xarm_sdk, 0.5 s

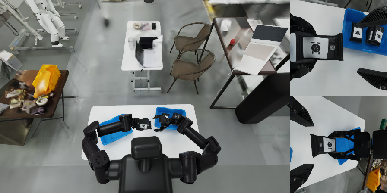R 429 -69 241, 14 73 -67, 98 0 21, 96. L 440 30 187, 20 -34 -92, -98 -1 -20, 58. Camera -114 -18 1574, 54 1 -84, -1 -100 -2
right.set_servo_cartesian([429.1, -69.0, 240.8, 162.7, -45.8, 102.7])
right.set_gripper_position(794)
left.set_servo_cartesian([439.8, 29.8, 187.2, -167.5, -19.6, -93.6])
left.set_gripper_position(478)

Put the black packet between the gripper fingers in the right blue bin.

right.set_servo_cartesian([438.0, -26.7, 199.4, 162.7, -45.8, 102.7])
right.set_gripper_position(792)
left.set_servo_cartesian([439.9, 29.3, 187.3, -167.4, -19.6, -93.7])
left.set_gripper_position(344)
